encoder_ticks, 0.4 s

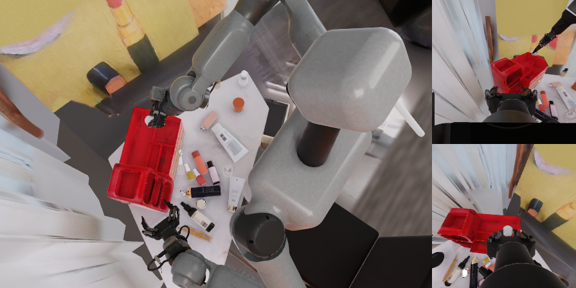R joints 49 73 -89 106 148 -15 46, 486 94 271, 42 27 -87, 53 -85 0, 34. L joints 117 -70 -72 -137 -24 33 32, 294 324 231, 78 -23 -58, -27 -96 1, 89. Camera 59 294 1422, 16 -22 -96, -81 -59 0
2610,2877,1031,3259,3735,1874,2572,34,3381,1255,1232,491,1776,2424,2410,89

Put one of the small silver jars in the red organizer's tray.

2526,2933,1060,3175,3707,1880,2601,0,3381,1255,1232,491,1776,2424,2410,89
